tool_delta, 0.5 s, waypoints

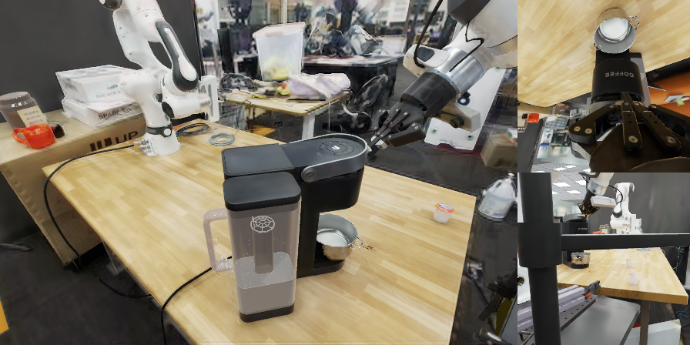R 231 228 482, -67 73 -13, 19 1 -98, 0. Camera 527, -2 50 87, 100 3 0

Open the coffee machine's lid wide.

R445497467500513502499
